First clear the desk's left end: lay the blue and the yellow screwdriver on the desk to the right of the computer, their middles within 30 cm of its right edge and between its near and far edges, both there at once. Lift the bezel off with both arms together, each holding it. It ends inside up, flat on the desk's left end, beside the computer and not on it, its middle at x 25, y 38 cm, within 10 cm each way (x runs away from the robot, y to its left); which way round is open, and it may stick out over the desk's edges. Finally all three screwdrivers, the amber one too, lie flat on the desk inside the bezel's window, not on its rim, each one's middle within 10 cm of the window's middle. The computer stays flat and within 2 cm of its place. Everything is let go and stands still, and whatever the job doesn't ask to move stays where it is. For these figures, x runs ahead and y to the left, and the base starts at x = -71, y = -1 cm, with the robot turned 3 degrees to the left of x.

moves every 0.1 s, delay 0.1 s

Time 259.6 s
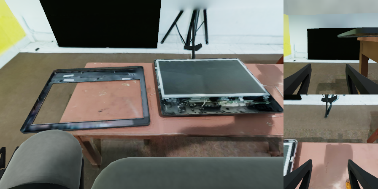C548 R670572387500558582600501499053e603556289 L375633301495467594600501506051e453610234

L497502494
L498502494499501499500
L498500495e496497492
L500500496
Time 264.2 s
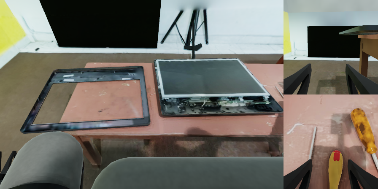C548 R672612353499573568600501500053e598588270 L373635298495468595600500506051e450609232

R503506499503496499500
R502507499502497500500
R502507498
R502508498500499500500
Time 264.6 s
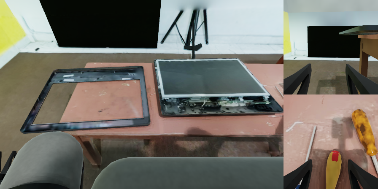C548 R672613353497570571600500504053e598588270 L373635298495468595600500506051e450609232

R502508498
R502508498
R501508499
R501507499
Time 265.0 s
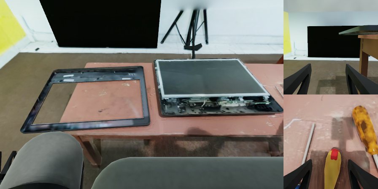C548 R673615353496570571600500505053e598588269 L373635298495468595600500506051e450609232

R500509499
R500510499
R500510499
R500509499
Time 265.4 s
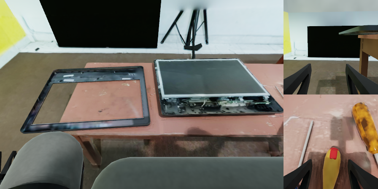C548 R673617353497570571600500505053e598589269 L373635298495468595600500506051e450609232

R499509500
R499510500
R499510500
R499509499
